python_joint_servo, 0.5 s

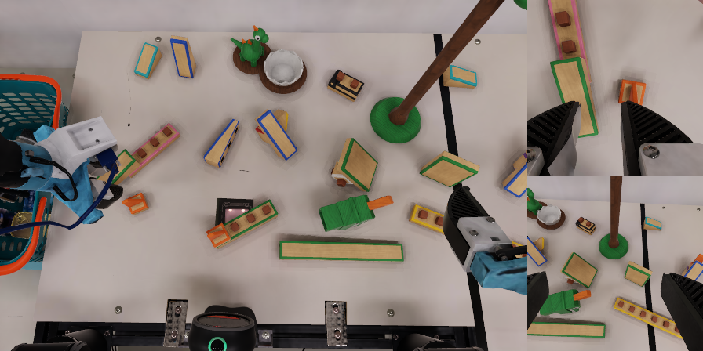R joints 0 41 -67 0 71 0, 202 -280 316, 76 3 -65, 5 -100 1, 94. L joints 1 82 -55 -15 60 65, 280 246 88, 16 -22 -96, -82 -57 -1, 33. Camera 117 -22 690, 28 1 -96, 1 -100 0
right.servo_j([0.006, 0.708, -1.161, 0.008, 1.240, -0.007])
right.gripper.move(0.094)
left.servo_j([0.019, 1.435, -0.967, -0.261, 1.039, 1.138])
left.gripper.move(0.033)

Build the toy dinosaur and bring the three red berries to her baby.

left.servo_j([-0.022, 1.394, -0.896, -0.265, 1.044, 1.225])
left.gripper.move(0.032)
